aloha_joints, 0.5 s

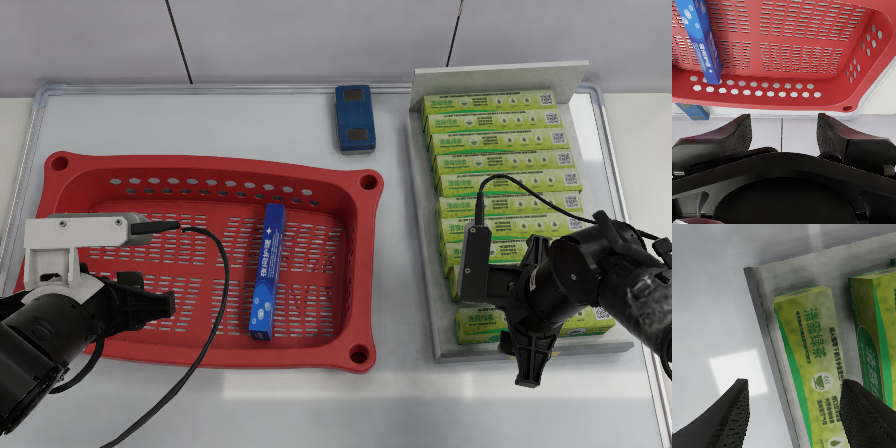R joints 24 81 -46 2 54 -58, 227 -207 121, 4 9 -99, 97 -22 2, 50. L joints -34 59 -50 25 57 -44, 247 222 242, 59 -1 -81, 1 100 -1, 54. Camera 7 0 868, 43 -1 -90, -3 -100 0
[-0.600, 1.023, -0.871, 0.429, 1.003, -0.764, 0.54, 0.420, 1.422, -0.811, 0.032, 0.945, -1.010, 0.50]

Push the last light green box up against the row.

[-0.600, 1.023, -0.871, 0.429, 1.003, -0.764, 0.54, 0.470, 1.224, -0.646, -0.055, 0.853, -0.486, 0.57]
